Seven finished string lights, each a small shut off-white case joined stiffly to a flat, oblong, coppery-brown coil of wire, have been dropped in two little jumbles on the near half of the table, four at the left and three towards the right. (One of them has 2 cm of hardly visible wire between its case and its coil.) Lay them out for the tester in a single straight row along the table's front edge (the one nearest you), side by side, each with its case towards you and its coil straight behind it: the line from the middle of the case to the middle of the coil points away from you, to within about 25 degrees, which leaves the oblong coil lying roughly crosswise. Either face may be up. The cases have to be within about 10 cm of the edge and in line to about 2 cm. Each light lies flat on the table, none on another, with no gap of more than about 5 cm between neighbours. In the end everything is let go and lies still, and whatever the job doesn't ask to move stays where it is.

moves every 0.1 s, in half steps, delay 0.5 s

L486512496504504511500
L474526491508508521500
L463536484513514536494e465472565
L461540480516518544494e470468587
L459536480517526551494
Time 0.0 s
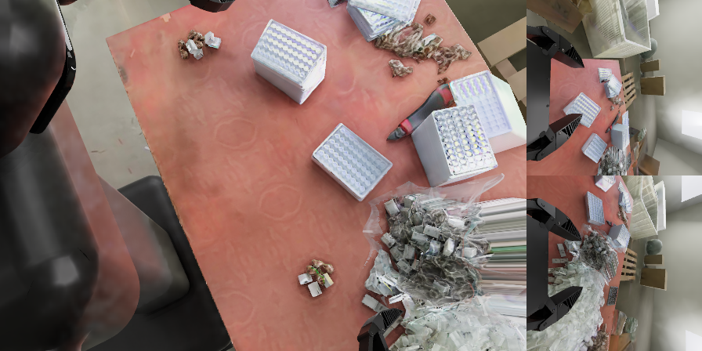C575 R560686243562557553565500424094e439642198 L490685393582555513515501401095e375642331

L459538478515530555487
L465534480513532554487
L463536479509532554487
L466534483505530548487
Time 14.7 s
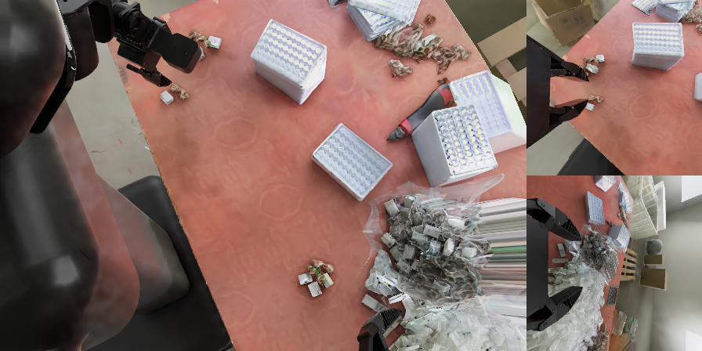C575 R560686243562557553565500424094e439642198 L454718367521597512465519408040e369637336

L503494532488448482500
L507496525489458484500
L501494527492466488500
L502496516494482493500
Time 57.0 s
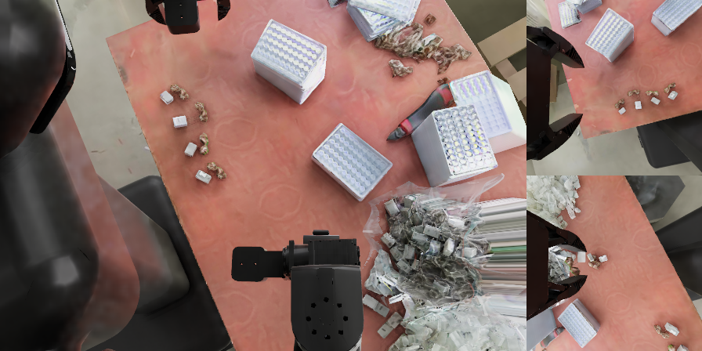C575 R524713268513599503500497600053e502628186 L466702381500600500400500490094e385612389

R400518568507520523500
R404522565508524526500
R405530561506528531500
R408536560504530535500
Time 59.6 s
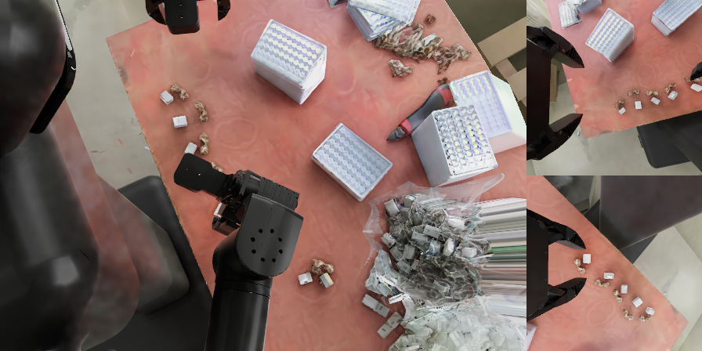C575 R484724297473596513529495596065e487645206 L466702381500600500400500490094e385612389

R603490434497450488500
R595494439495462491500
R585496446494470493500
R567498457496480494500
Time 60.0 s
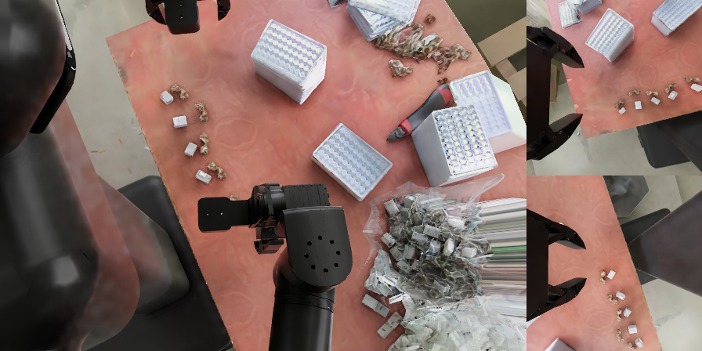C575 R499719287482598504486493599065e502637203 L466702381500600500400500490094e385612389

R555500463497486497500
R527500479498492499500
R510500491
hold
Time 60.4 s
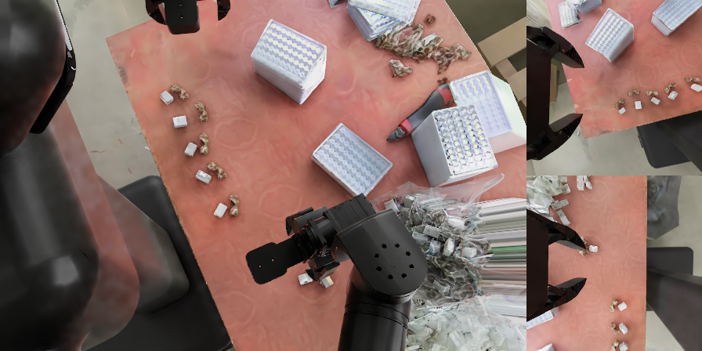C575 R520717274489599497452498588065e514628203 L466702381500600500400500490094e385612389

hold
R500520496496500505500
R501540492493500510500
R500552491493500512500
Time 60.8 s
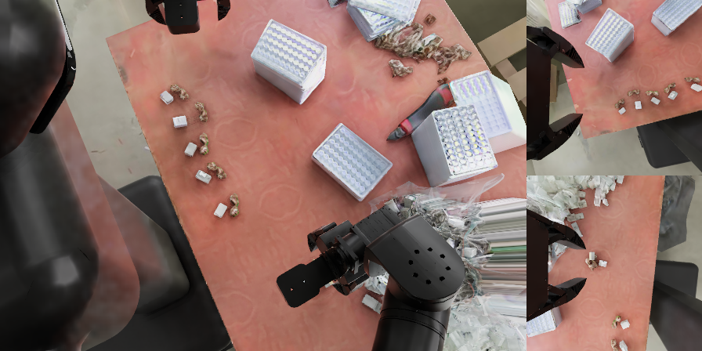C575 R527716269491599495447499585065e518625205 L466702381500600500400500490094e385612389

R498556490491500511500
R494548493495500507500
R495536496
R496524494
R493518497
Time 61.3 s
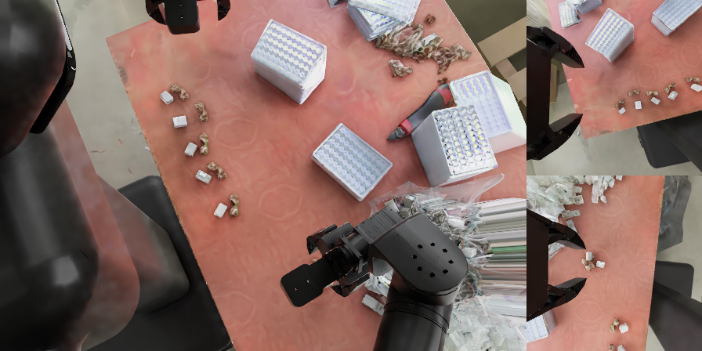C575 R527723268485599492447499585065e518626209 L466702381500600500400500490094e385612389

R495510498497500501494
R496504500499500502494
R497500501500500500487
R500500500500500500487
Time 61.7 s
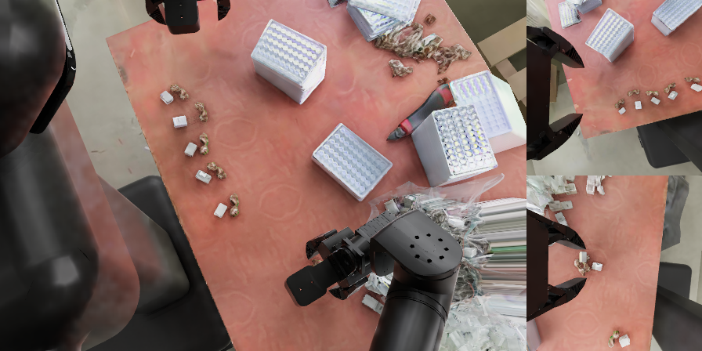C575 R526730267483598490447499585065e518627214 L466702381500600500400500490094e385612389

R500500500500500500487
R498500499500502500487
R498500499500502500494
R498502499500500500494
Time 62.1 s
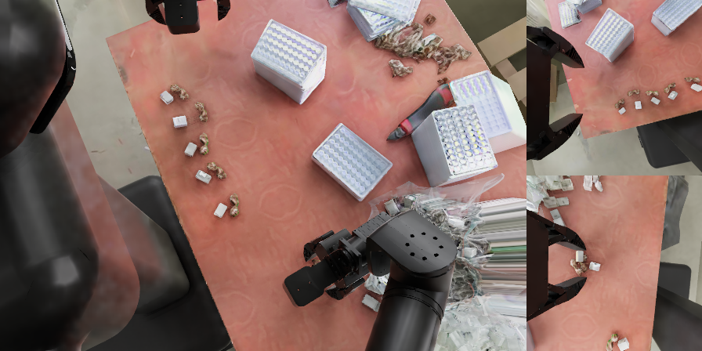C575 R525732267482598489447500585058e518628215 L466702381500600500400500490094e385612389

R500488500500500500494
R502474501500500500504
R503460503501510498500
R500454504501518494500
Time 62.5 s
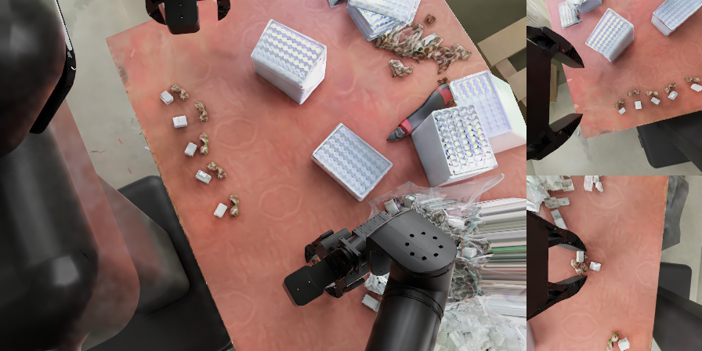C575 R525731267482598489447500585055e518628215 L466702381500600500400500490094e385612389

R494458504501528492500
R488460508502534490500
R487464510502532490500
R484466511501528492500
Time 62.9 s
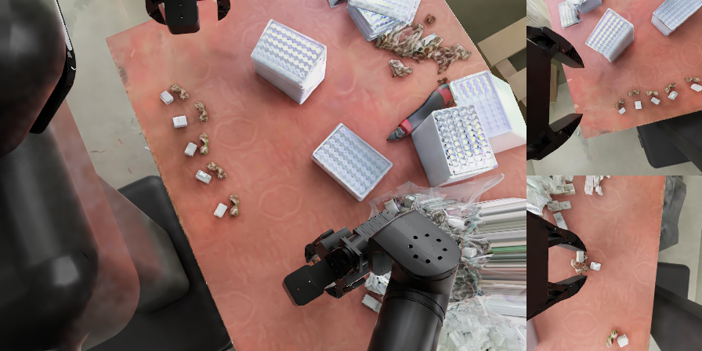C575 R526727267483598489449501586055e517627211 L466702381500600500400500490094e385612389

R483468510502524495500
R483468510502518496500
R489482506501510498500
R496494505
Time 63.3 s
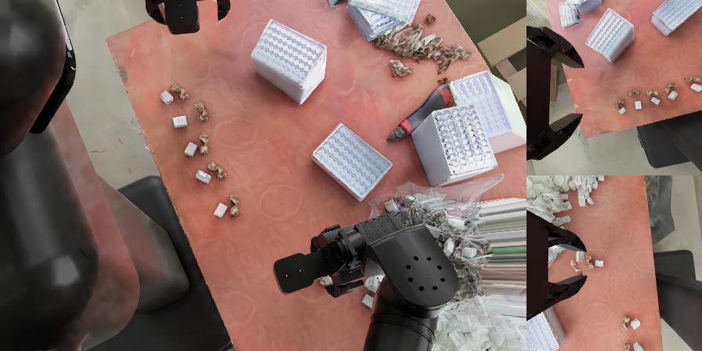C575 R526720268488599492467504594055e515627203 L466702381500600500400500490094e385612389

hold
hold
hold
R480500506501504498500
